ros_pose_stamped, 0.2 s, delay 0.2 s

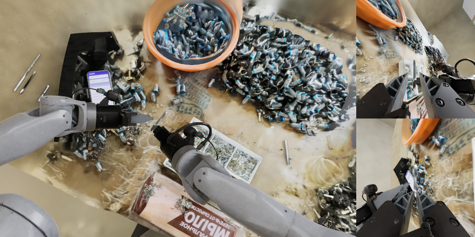R 335 149 148, 35 76 -54, -6 -56 -82, 5. L 346 176 158, 49 -77 -41, -20 -56 81, 23. Camera 161 -11 953, 27 13 -95, 44 -90 0
right_pose: {position: {x: 0.3348, y: 0.1488, z: 0.1482}, orientation: {x: -0.872, y: 0.107, z: -0.144, w: 0.455}}
right_gripper: {position: 0.0050}
left_pose: {position: {x: 0.3460, y: 0.1761, z: 0.1578}, orientation: {x: 0.839, y: 0.035, z: 0.274, w: 0.469}}
left_gripper: {position: 0.0235}

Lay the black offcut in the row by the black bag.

right_pose: {position: {x: 0.3348, y: 0.1490, z: 0.1482}, orientation: {x: -0.872, y: 0.107, z: -0.144, w: 0.455}}
right_gripper: {position: 0.0000}
left_pose: {position: {x: 0.3602, y: 0.1551, z: 0.1471}, orientation: {x: 0.839, y: 0.034, z: 0.275, w: 0.468}}
left_gripper: {position: 0.0205}
